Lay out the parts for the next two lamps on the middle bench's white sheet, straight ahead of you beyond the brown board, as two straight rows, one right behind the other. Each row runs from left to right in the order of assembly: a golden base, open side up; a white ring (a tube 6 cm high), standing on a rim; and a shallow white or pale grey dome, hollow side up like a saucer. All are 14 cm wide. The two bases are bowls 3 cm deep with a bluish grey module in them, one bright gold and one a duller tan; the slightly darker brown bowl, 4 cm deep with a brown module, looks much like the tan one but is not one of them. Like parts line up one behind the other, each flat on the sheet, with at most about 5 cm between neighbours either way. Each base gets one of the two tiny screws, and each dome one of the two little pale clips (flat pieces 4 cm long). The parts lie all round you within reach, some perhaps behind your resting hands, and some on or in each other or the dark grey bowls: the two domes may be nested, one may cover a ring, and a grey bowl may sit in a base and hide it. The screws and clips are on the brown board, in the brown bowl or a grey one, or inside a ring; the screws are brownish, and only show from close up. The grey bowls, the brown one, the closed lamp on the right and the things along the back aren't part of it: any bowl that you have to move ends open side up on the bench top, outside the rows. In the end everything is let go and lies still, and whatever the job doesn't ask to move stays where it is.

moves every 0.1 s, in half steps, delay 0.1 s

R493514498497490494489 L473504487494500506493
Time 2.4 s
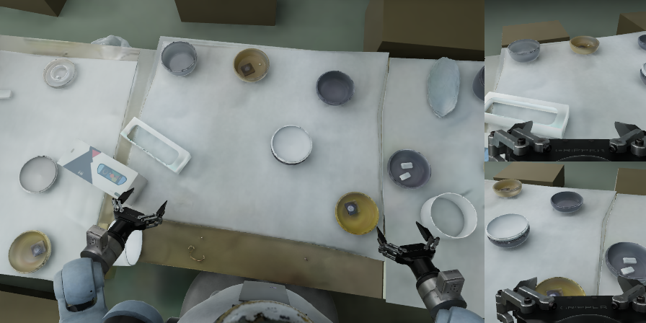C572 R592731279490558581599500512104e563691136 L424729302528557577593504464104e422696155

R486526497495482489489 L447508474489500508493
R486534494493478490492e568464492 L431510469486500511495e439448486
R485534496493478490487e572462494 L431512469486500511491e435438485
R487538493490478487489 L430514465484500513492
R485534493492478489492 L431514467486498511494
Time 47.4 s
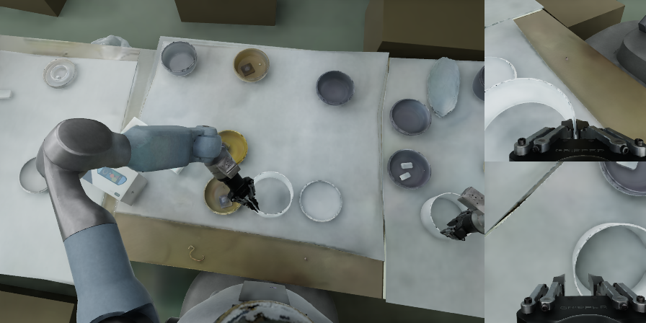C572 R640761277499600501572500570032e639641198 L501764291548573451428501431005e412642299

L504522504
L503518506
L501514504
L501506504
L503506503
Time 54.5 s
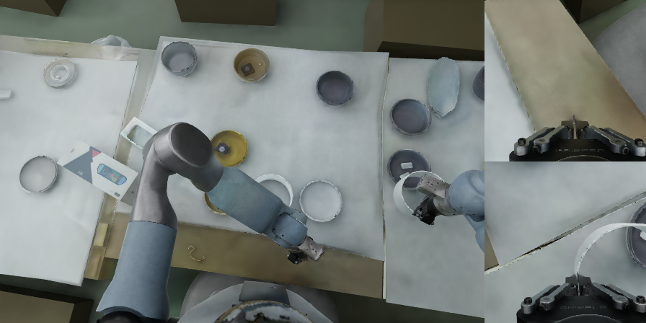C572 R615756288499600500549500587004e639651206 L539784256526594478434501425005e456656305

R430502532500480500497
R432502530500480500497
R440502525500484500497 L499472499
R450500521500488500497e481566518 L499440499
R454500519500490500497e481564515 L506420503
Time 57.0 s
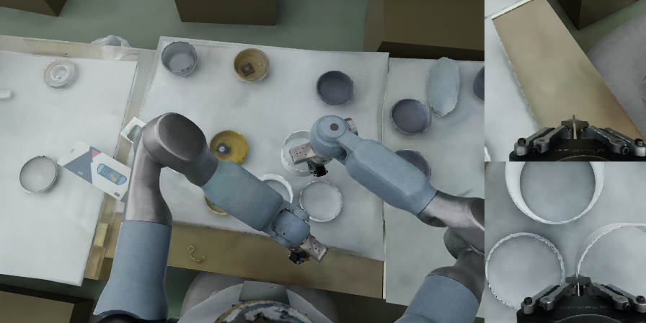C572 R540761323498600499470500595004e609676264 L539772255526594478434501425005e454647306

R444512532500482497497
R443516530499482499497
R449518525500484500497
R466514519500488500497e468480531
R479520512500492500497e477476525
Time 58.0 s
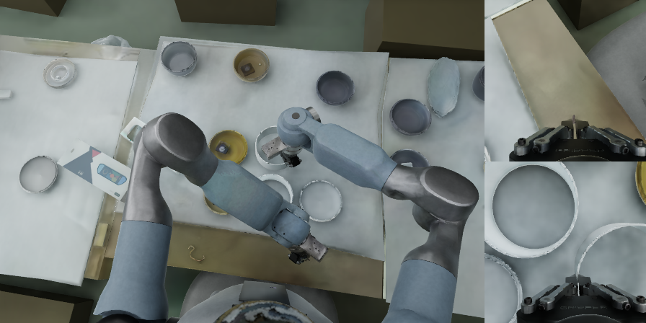C572 R523769331499600499453501588004e593671279 L539772255526594478434501425005e454647306

R497512503
R499512501
R496514499
R496514496
R496512496500498500525e497488506
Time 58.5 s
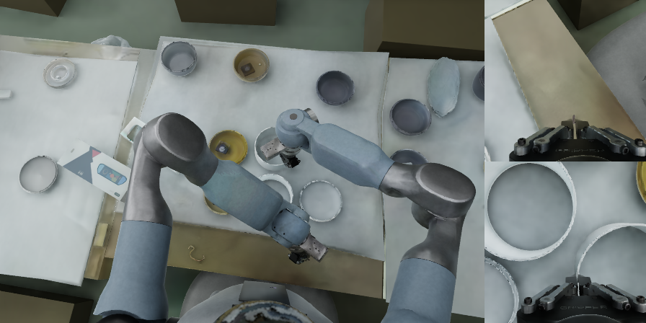C572 R523771332499600499453501588004e592670280 L539772255526594478434501425005e454647306

R497508497500498500525e497484508
R500502500500498500520
R497502500500498500505
R499504499
R499504499
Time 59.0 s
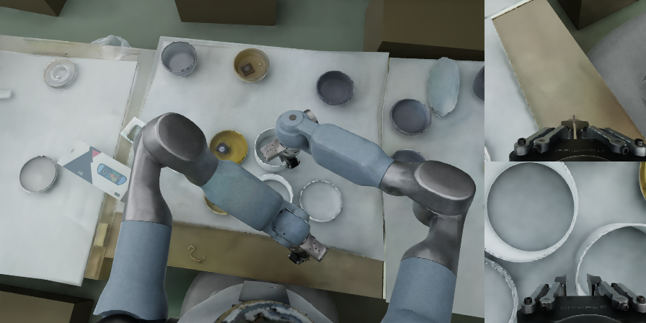C572 R523772332499600499452500588028e592668281 L539772255526594478434501425005e454647306

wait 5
R504470499
R510442499
R513432504
R537460501
R562482495
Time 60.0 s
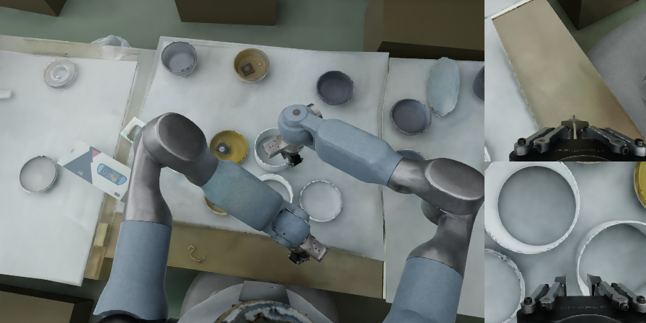C572 R525763331499600499451500587028e595663280 L539772255526594478434501425005e454647306

R571492495e548472475
R565496495500502500500e543472478 L484492524500496500496
R568500495 L470482549500492500496
R572504494 L462480565500490500496
R569502494 L464478560501492499496
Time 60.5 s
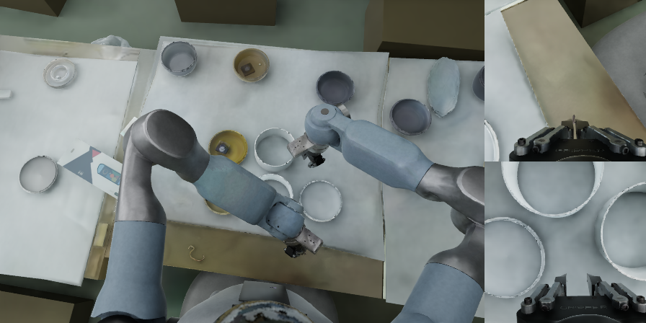C572 R542762330499600499452501588028e606659274 L535770261527594478437500423005e449644307

R569502494501502499500 L462480562503492500496
R571502495 L462478559501492501496
R568502495 L464480560500490500496
R571502495 L462482562500490500496
R571502495500502500500 L461484563501490501496
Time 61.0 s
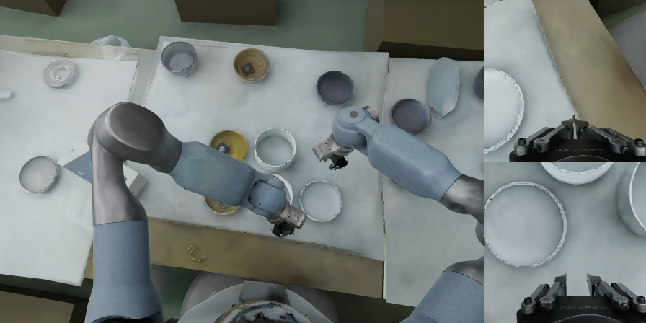C572 R559763328499600499452501588028e615657266 L526765276529594480443500418005e436636306

R571502495 L464486566503490500496
R572502497 L462490567501490499496
R572502497 L459492564500490500496
R572502497501504499500 L459494567501490501496
R574502498 L461496569501490501496
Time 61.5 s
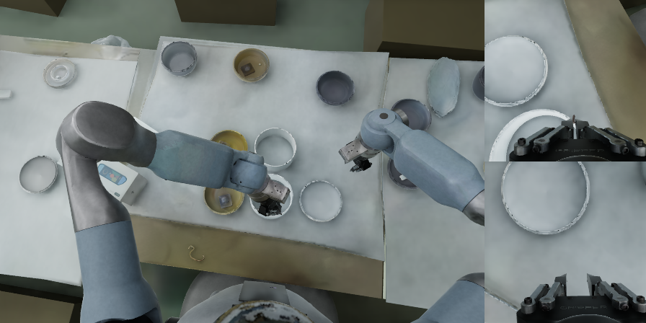C572 R576764327499600499453501588028e622655258 L517761291531594483450501413005e426630303

R574502495 L461498566501490501496
R574504495 L459498567501490501496
R574504495 L459500567500490500496
R574504495 L461502569501490499496
R575504494500504500500 L459504567501490501496
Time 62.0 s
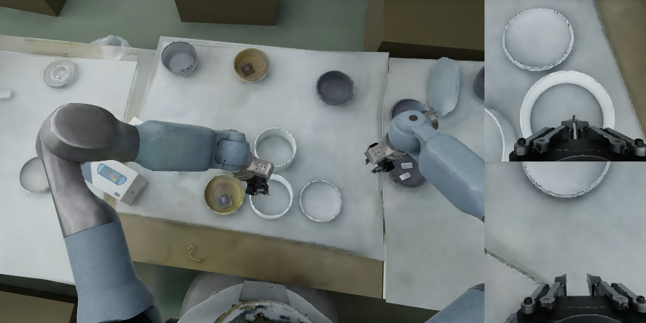C572 R593765326499600499454500589028e627653251 L507761307532594485457500409005e419628301

R575504494 L457504567501490501496
R575504494 L459504567503490500496
R574506493500502497505e512512475 L457510567501488501496
R576506493500504497505e510514476 L459512564500488500496
R572504491 L459514564500490500496
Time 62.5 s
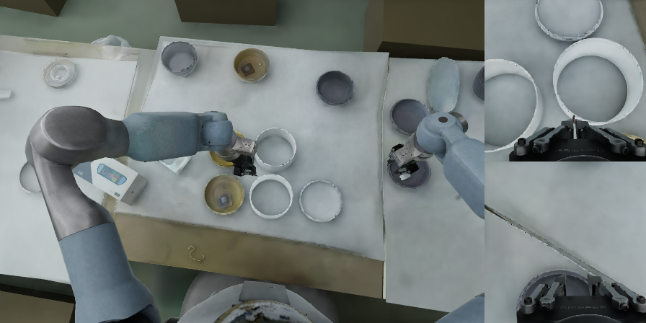C572 R610766325499600499454500589030e630653246 L498762323533594489465501406005e415629299

R569510494 L458516563501490501496
R565518495 L459518564501490501496
R562522492 L458520560499490501496
R541512494 L458522563499488501496
R518504496 L458524563500488500496
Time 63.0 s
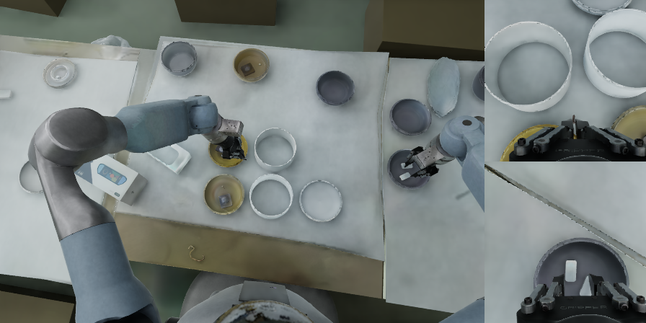C572 R625769324499600499455500590032e631655243 L489766338534594491473501404005e414633299

R504500499 L461524560501490501496e499534501
L474516536501494501496
L490524521
L494534511
L493538510499498501496
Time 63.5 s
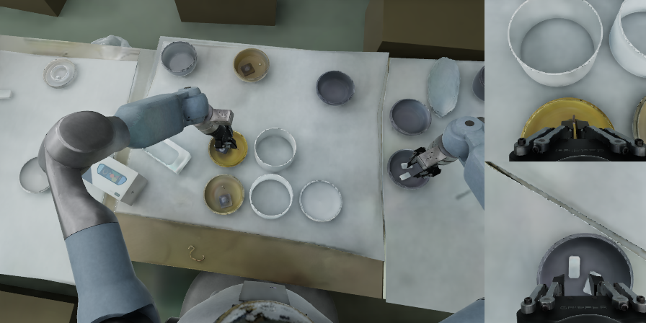C572 R626770323499600499456500590032e631655243 L482771348534594494479501402005e414639300

L493532510
L494524508
L497520506
L497516506
L500510503
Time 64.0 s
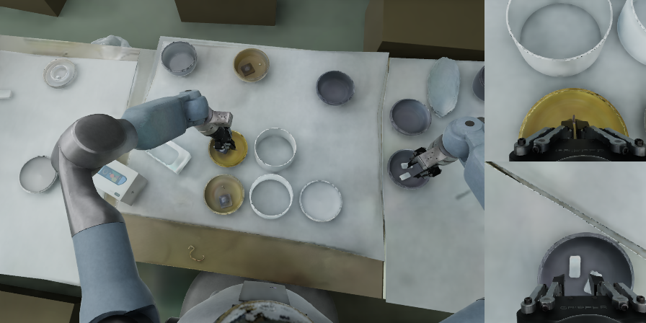C572 R626770323499600499456500590032e631655243 L481778350533594494479501402005e417645301

L500508503
L501510501
L501512499
L501510499
L501506501501498499514
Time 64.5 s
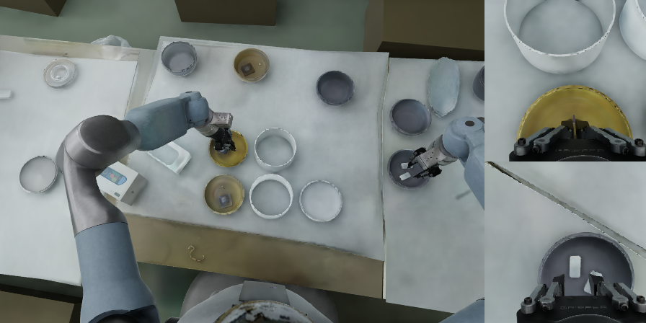C572 R626770323499600499456500590032e631655243 L481781350533594493479501402005e418647301

L501504501501498499513
L501502499499500499510
hold
hold
hold
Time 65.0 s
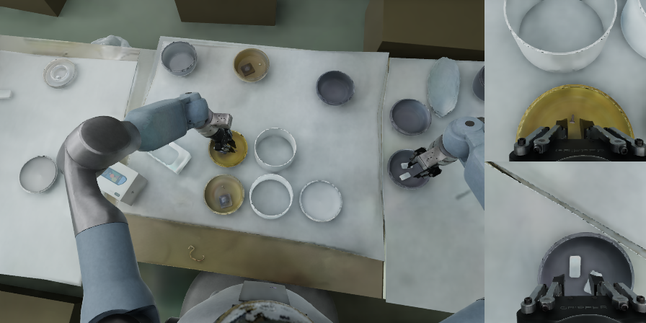C572 R626770323499600499456500590032e631655243 L481781350534594494480501402017e417647301

hold
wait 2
R500512500500502500500 L493472498500498500500
R499526499500504500500 L487442498
R497532500500506500500 L487428501501498501500
R496532499 L466448494503494503500
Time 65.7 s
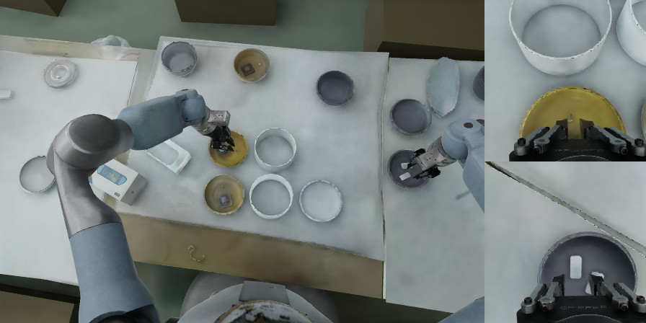C572 R627773323499600500458500591032e630656244 L479774350534594494481501402017e414643300

R497532497500504500500 L442468484503492503500
R497530497500506500500 L427480482503490503500
R497526500 L431482483501490501500
R497520500 L430484482501490501500
R497518500 L428486483503488503500
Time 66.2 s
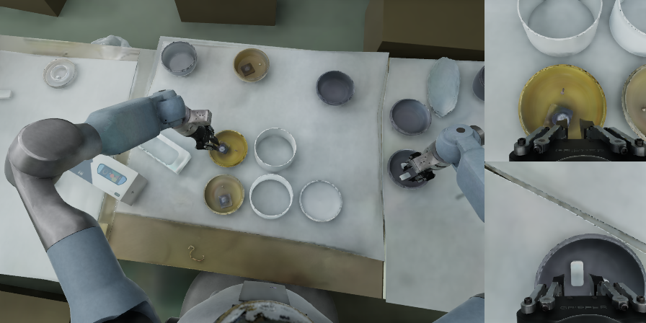C572 R626779323499600500461500592032e629659245 L465766347534594499489503401017e401634293

R497514500 L430486482503488503500
R497512500 L430484482503490503500
R499510501 L428486483503490503500
R497506500499500501467 L429486485503490503500e448496453
R497504500500500500467 L429486485501488504500e450498448
